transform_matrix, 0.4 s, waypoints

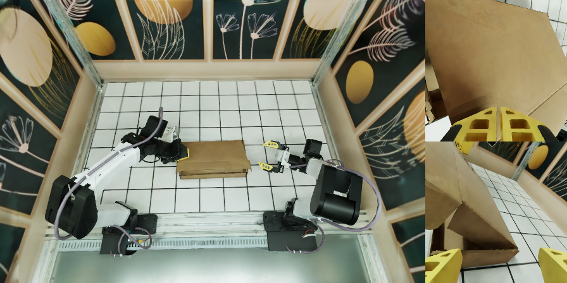R 234 -211 128, 37 92 -12, 85 -28 45, 66. L 229 90 141, 13 -66 -74, 1 -74 67, 0. Camera -165 5 951, 49 -2 -87, -2 -100 1
right matrix: -0.383 0.847 0.369 0.234 0.264 -0.283 0.922 -0.211 0.885 0.451 -0.115 0.128; gripper: 0.066
left matrix: 0.992 0.014 0.126 0.229 0.095 -0.741 -0.664 0.090 0.084 0.671 -0.737 0.141; gripper: 0.000

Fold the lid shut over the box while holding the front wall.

right matrix: 0.098 0.901 0.423 0.215 0.282 -0.433 0.856 -0.218 0.954 0.035 -0.296 0.105; gripper: 0.052
left matrix: 0.974 0.022 0.224 0.216 0.147 -0.816 -0.560 0.090 0.170 0.578 -0.798 0.109
